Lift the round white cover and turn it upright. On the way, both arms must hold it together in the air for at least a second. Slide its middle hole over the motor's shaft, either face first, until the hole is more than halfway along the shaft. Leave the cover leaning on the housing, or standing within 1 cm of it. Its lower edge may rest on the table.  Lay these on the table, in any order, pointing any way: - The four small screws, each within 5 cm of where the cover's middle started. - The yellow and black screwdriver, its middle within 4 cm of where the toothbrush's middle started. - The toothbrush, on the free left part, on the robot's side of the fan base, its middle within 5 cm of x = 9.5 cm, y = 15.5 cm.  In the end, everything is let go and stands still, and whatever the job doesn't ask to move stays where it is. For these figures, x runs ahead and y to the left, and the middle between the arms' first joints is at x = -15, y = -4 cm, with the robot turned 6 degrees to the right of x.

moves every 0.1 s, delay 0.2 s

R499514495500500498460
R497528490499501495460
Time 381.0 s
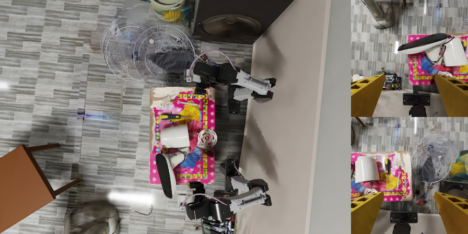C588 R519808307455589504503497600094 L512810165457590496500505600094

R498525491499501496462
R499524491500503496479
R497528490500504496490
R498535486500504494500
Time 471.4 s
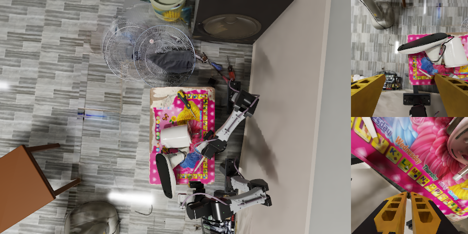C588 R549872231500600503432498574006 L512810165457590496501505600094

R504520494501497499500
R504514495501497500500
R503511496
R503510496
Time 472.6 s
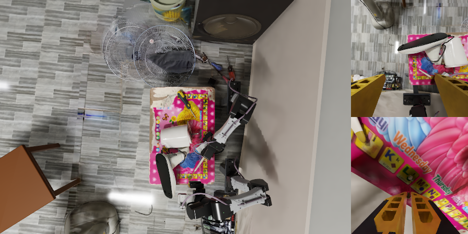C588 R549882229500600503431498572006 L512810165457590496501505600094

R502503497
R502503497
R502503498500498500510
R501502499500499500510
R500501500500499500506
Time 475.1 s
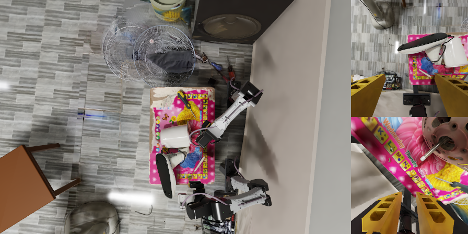C588 R543860247502600506418498558025 L512810165457590496501505600094

R471476519496487504500
R465476525497487504500
R474480517497489504500
R473486516498487503500
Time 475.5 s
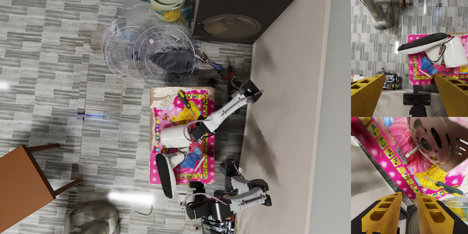C588 R535855254501600504413498549025 L512810165457590496501505600094

R469490519499486502500
R462491524499486502500
R473491517499489501500
R472493516499488502500
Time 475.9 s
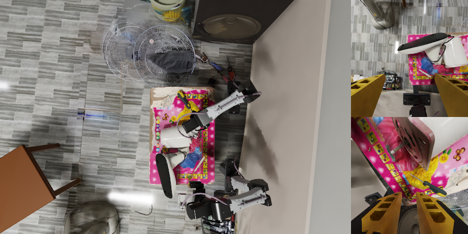C588 R525853261499600503408497539025 L512810165457590496501505600094

R468494518499487502500
R462496523499486501500
R472495516499489501500
R471497515499488502500
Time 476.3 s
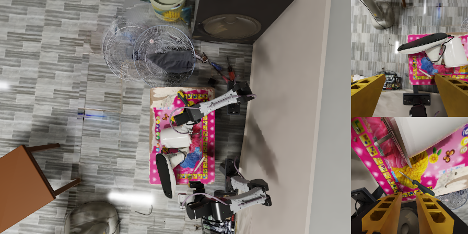C588 R516854267499600504404498529025 L512810165457590496501505600094

R467498516499488502500
R460501521499488502500
R470499516499490502500
R469500514499490503500
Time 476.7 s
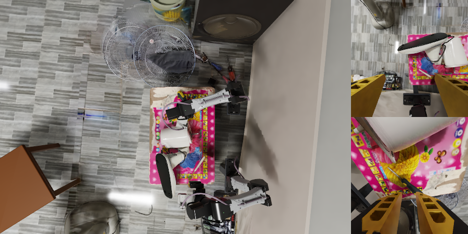C588 R507856273500600504402499519025 L512810165457590496501505600094

R464501515499489504500
R457505519499489503500
R469503515499491502500
R470505513499491503500
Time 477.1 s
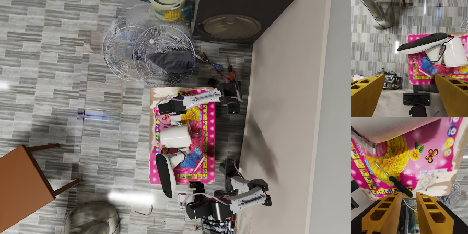C588 R497859277500600503400499509025 L512810165457590496501505600094

R466507512499490504500
R459511514499490503500
R470508512499493502500
R475508509499494502500
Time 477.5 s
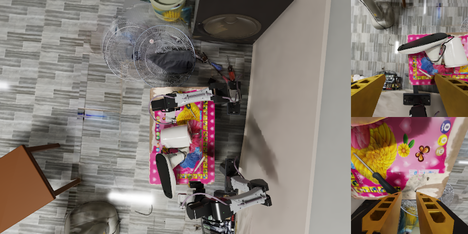C588 R488864281499600503400499499025 L512810165457590496501505600094

R477506507499495503500
R475507506499495503500
R479508507499496502500
R481506506499497503500
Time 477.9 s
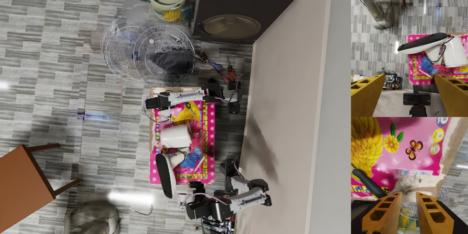C588 R481869283499600503400500492025 L512810165457590496501505600094

R485500505499499503500
R487499504499499503500
R487499504
R488502504
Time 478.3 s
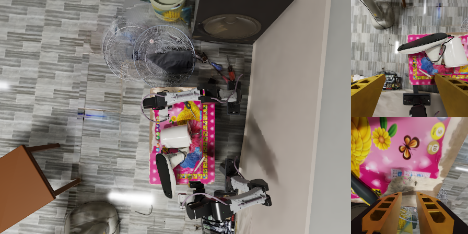C588 R477873283500600503401500488025 L512810165457590496501505600094

R488503504499500502500
R489503505
R489501505
R490497505
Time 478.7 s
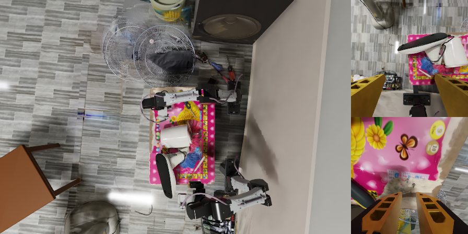C588 R476876283500600503401500486025 L512810165457590496501505600094

R490495504499501503500
R490494504499501503500
R491494504499501503500
R492494504499501503500
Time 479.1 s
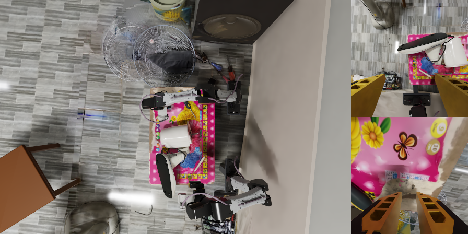C588 R475877283500600503401500485025 L512810165457590496501505600094

R492495504
R493495504
R496497502
hold
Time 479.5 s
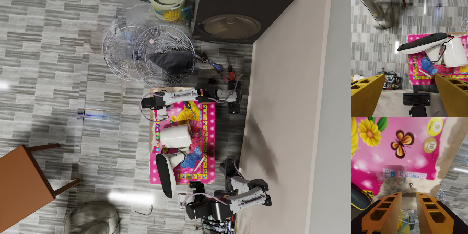C588 R474876284498600502401498486025 L512810165457590496501505600094

hold
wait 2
R502508497500502500500
R504515495500504500500
R509518495500505498500
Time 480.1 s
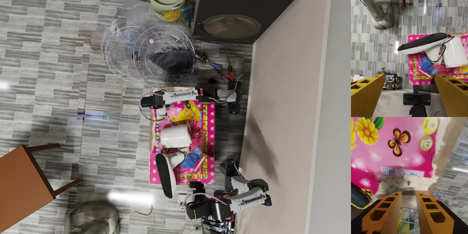C588 R473875284496600502401496486025 L512810165457590496501505600094

R513519496500505496500
R509516497500504497500
R509516497500503497500
R509515497500502496500
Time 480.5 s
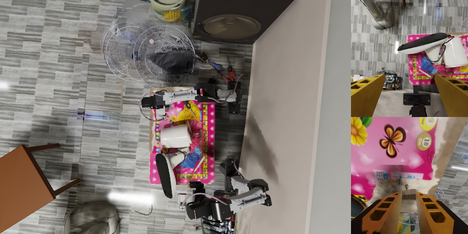C588 R472879284494600502401494489025 L512810165457590496501505600094

R511515497500502495500
R510515497500502496500
R510515497501502496500
R510514498501501496500
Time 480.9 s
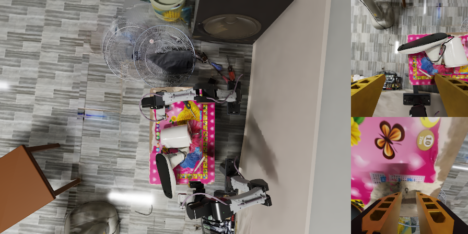C588 R472882284495600502401495490025 L512810165457590496501505600094

R510512498501501496500
R510509498501501496500
R509507498501501497500
R509507498501501497500
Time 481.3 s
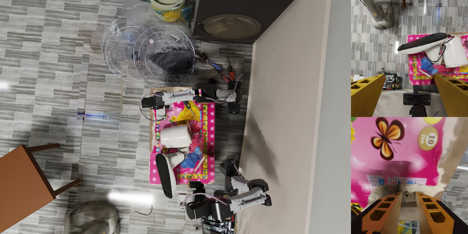C588 R472883284495600502401496491025 L512810165457590496501505600094

R509507498501501497500
R507504498
R507504498
R507504498
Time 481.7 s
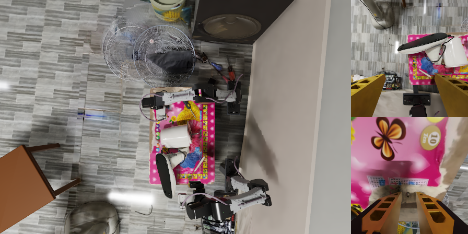C588 R473884284496600502400496491025 L512810165457590496501505600094

R507504498500500498481
R507504498500500498481
R505504498500500498492
R505504498
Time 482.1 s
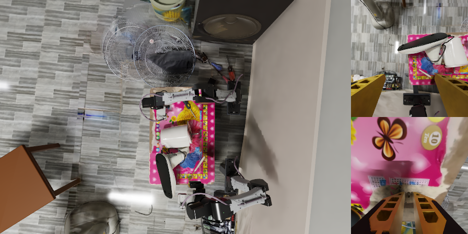C588 R473884284497600502400497492010 L512810165457590496501505600094

R505504498
R505504498
R505504498
R505504498
R505504498
R505504498
R505504498
R505504498
R505504498
R505504498
R505504498
R505504498
R505504498
R505504498
R505504498
R505497498
R505490498
R504490498
R502490498
R499490498
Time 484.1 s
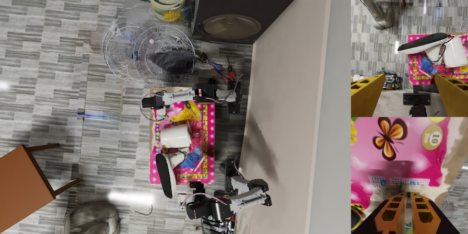C588 R474884284498600502400498492006 L512810165457590496501505600094

R498490499
R498490499
R497490499
R500478497500502503500
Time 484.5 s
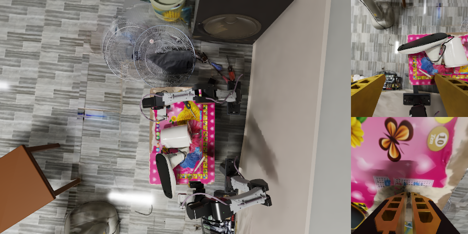C588 R475884284499600502400500491006 L512810165457590496501505600094

R504466496500503503500
R516454489500506504500
R525445484500508506500
R534452482500509505500
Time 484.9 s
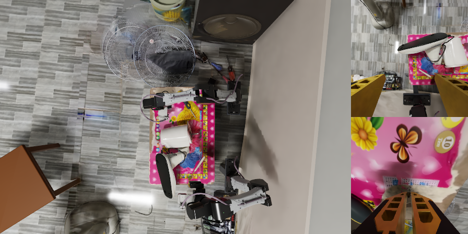C588 R478881283502600503400502493006 L512810165457590496501505600094

R537465484500510503500
R538476486500511501500
R528487493500509499500
R528486492500509500500
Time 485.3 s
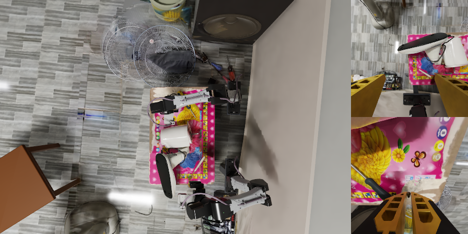C588 R488866277497600502400497500006 L512810165457590496501505600094

R532485490500510500500
R538482486500510501500
R527484490500508502500
R528487491500509501500
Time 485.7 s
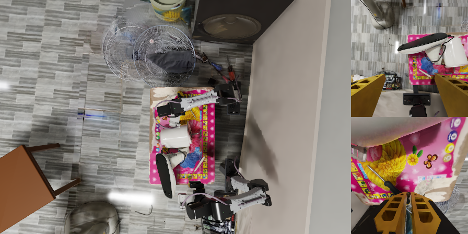C588 R498862273499600502400498508006 L512810165457590496501505600094

R533490491500510500500
R540488487500511500500
R528489491500509501500
R528490491499510501500
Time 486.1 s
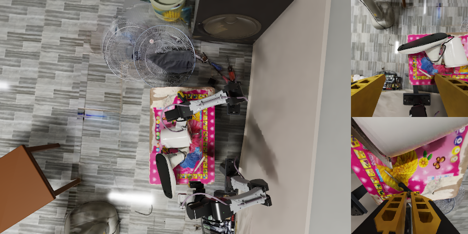C588 R508858269498600502401498515006 L512810165457590496501505600094

R533494489500511500500
R541494485500512499500
R529494489500510500500
R527497489499511500500
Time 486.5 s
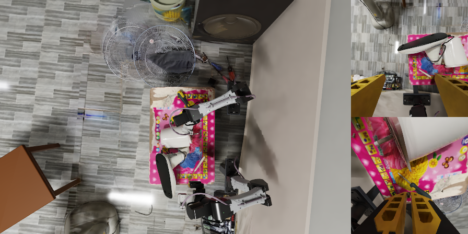C588 R518855264498600502403497522006 L512810165457590496501505600094

R531500486500512500500
R538501481500512500500
R526500487500510500500
R523505486500512500500
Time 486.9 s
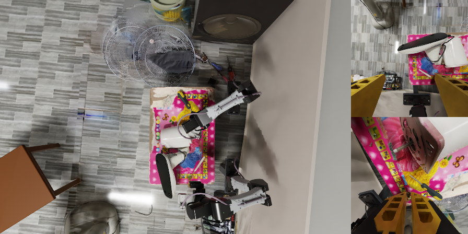C588 R528854258498600502404497529006 L512810165457590496501505600094

R524510481500512500500
R529513475500513500500
R518509483499511501500
R512513482499512501500
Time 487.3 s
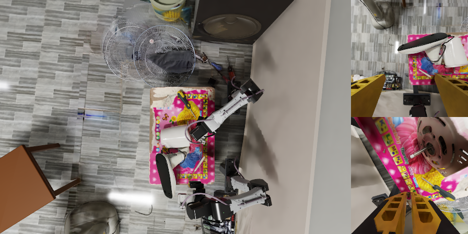C588 R538855251499600503407498536006 L512810165457590496501505600094

R509519477499511501500
R511526472500511500500
R509524484503510498500
R506529486503510498500
